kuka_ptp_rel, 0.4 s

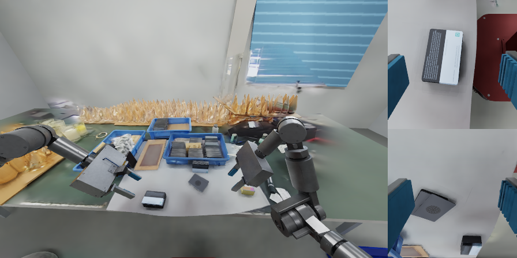R joints 159 -100 73 82 47 -130 -33, 380 -169 102, 3 39 -92, -100 4 -1, 61. L joints -146 -41 144 -120 -91 74 27, 332 218 138, 2 -61 -79, -100 -4 0, 62. Torso joints 0. Base. Camera 53 -1 561, 85 0 -53, 0 -100 0

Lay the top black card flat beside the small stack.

R: GRIP(61.4)
L: GRIP(61.3)
SET_base({forward 19.8, left -2.9, turn_left 0.00})
